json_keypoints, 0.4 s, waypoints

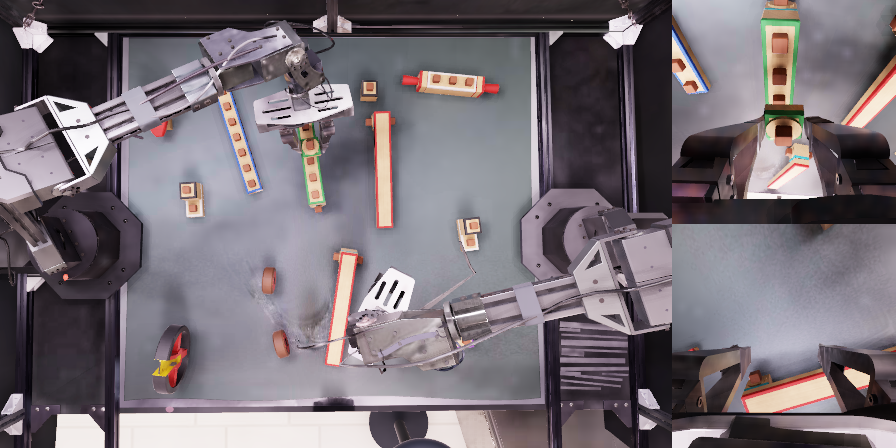R -103 -85 98, 7 -18 -98, -89 43 -14, 52. L 166 36 118, -37 -7 -93, 17 -99 0, 30. Camera 0 -1 846, 4 -1 -100, -1 -100 1
{"right": {"points": [-111.1, -63.4, 215.9, -71.0, -100.9, 103.3, -135.3, -69.5, 93.1]}, "left": {"points": [210.3, 44.0, 229.7, 170.6, 11.2, 118.4, 161.9, 60.9, 118.3]}}

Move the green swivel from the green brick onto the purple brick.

{"right": {"points": [-202.4, -106.2, 207.3, -162.6, -147.2, 95.6, -236.1, -147.5, 93.7]}, "left": {"points": [210.3, 44.1, 229.6, 168.0, 26.2, 118.3, 164.5, 45.9, 118.2]}}
